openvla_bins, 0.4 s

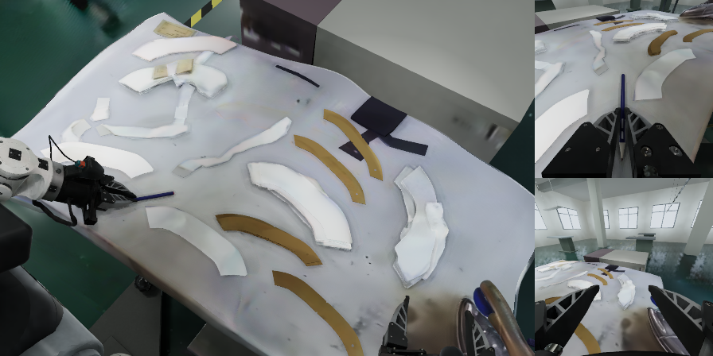R 233 189 720, 23 -67 71, 97 21 -11, 82. L -288 44 1072, 71 24 66, 19 83 -52, 5. Camera 945, 0 -53 -85

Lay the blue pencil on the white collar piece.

128 128 128 128 128 128 255 127 126 125 128 128 128 0
